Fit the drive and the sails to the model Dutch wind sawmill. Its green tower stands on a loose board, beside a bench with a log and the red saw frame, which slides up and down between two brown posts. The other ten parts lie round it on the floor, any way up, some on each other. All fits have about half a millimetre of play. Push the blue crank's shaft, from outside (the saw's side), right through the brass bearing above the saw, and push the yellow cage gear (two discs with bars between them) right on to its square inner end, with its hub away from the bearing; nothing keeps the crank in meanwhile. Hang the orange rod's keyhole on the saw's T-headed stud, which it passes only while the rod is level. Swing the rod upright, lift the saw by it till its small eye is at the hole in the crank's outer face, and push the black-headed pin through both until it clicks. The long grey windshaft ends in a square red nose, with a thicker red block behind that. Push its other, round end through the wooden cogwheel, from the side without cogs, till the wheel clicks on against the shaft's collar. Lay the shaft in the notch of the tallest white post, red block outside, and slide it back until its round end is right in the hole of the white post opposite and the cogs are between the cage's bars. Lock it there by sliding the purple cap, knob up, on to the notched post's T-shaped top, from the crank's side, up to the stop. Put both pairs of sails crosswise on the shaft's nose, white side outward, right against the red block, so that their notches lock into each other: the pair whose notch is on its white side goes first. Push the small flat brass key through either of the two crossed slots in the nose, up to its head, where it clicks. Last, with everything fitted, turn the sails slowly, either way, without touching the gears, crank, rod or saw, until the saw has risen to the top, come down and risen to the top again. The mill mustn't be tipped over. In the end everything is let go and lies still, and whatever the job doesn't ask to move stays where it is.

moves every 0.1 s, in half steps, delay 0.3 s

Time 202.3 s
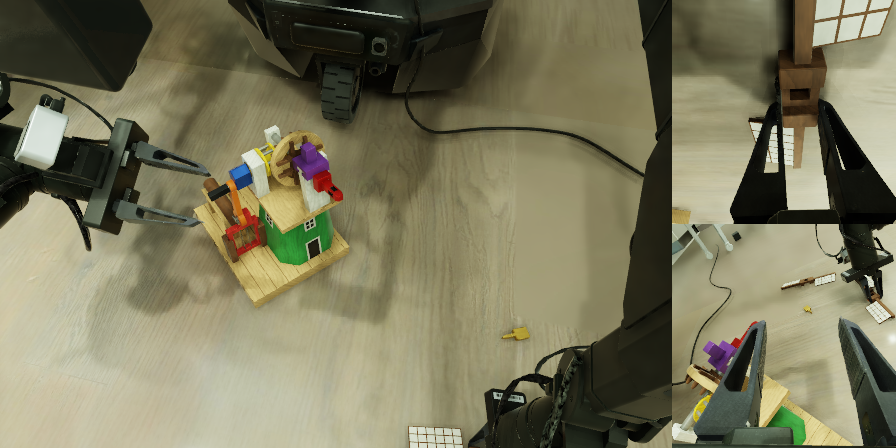C555 R468591321598508481479540411044 L542661277474597500496499400019

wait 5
L500494500
L500490500
L500478500
L500466498
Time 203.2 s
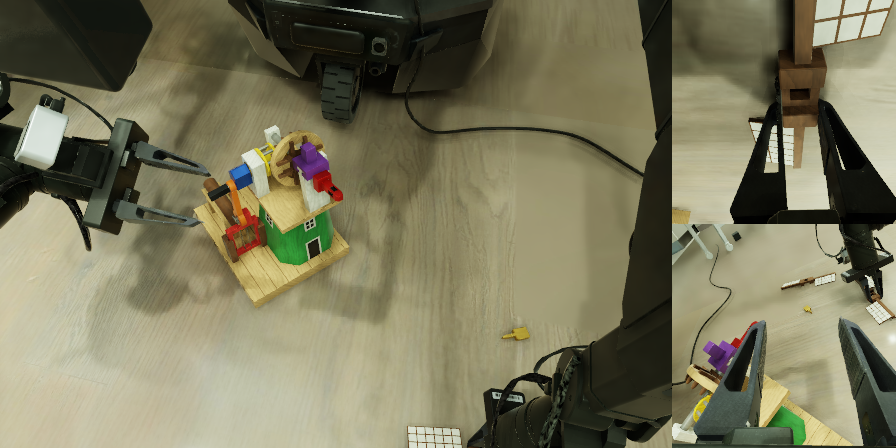C555 R468591321598508481479540411044 L542661278474597500496499400019

L498456499499502502490
L496454501500506506490
L492460510497514511490
L490466517494520516490
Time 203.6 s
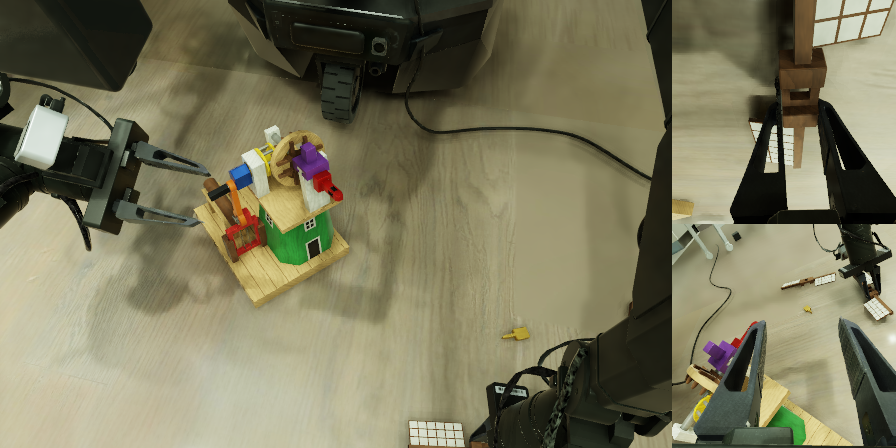C555 R468591321598508481479540411044 L542655278474597500496499400019

L490472525495524520490
L493476529493526520490
L492478527493526522490
L490478527493528522490
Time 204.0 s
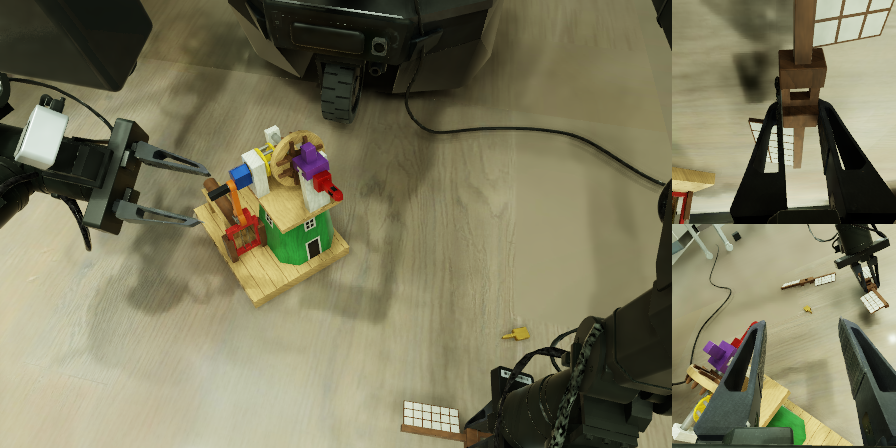C555 R468591321598508481479540411044 L538648282461592502480494402019

L490478525491528523490
L488476526491526523490
L490478527493526522490
L490478527493528522490
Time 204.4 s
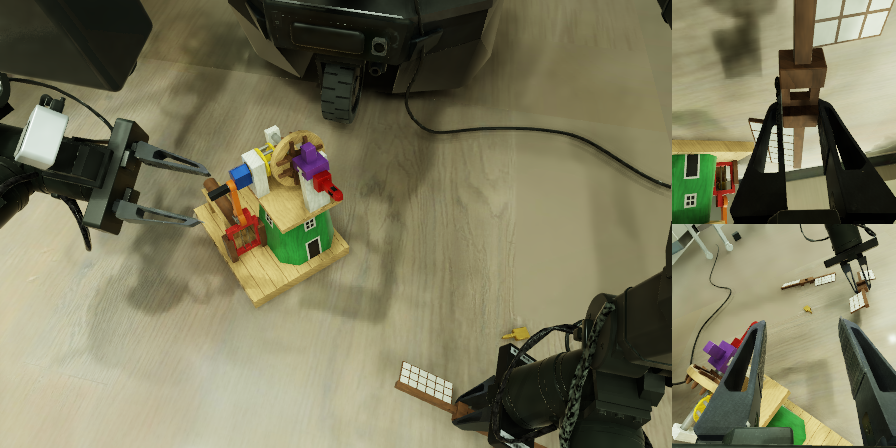C555 R468591321598508481479540411044 L535644287448585506465485408019

L490478525493528522490
L488478528493528522490
L488478526493526522490
L488478526493526522490
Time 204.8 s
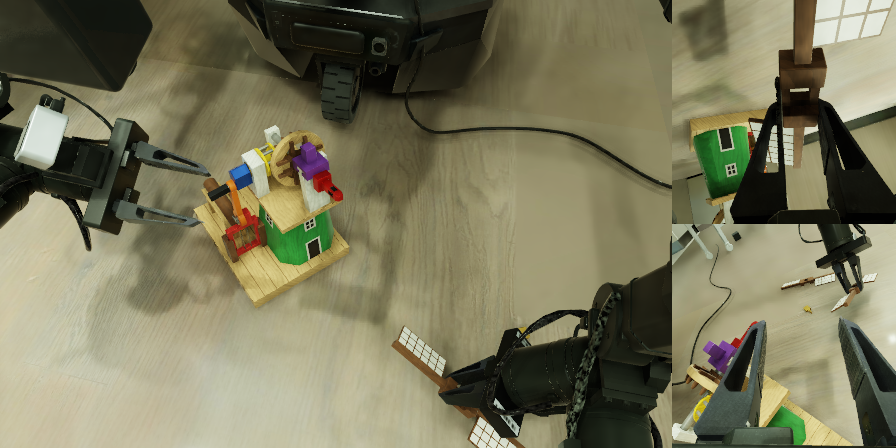C555 R468591321598508481479540411044 L531639293436575514450473418019

L488478526493528522490
L487478524493528522490
L486480526494526524490
L486480526494526524490
